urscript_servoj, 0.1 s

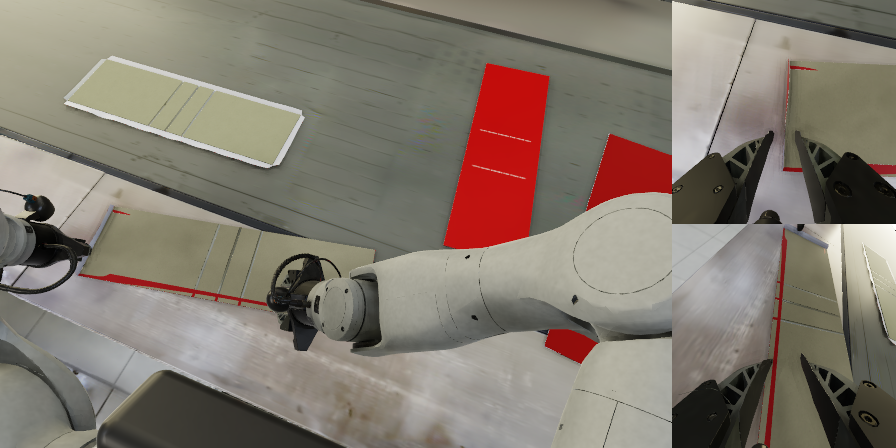R joints 13 -86 -50 -109 71 6 -12, 294 152 41, 11 63 -77, 91 24 33, 41. L joints -39 -48 136 -103 -147 -20 -24, 243 557 28, 36 10 -93, 25 -97 0, 32. Camera 91 -41 771, 45 19 -87, 38 -93 0
servoj([0.2310, -1.4926, -0.8753, -1.9108, 1.2382, 0.1038, -0.2041]) # right
rq_move(128) # right
servoj([-0.6729, -0.8298, 2.3803, -1.8010, -2.5683, -0.3407, -0.4170]) # left
rq_move(157) # left

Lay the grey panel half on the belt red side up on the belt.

servoj([0.2412, -1.4847, -0.9020, -2.0039, 1.1533, 0.1180, -0.3894]) # right
rq_move(125) # right
servoj([-0.6378, -0.8037, 2.3480, -1.7804, -2.5657, -0.3495, -0.4000]) # left
rq_move(170) # left
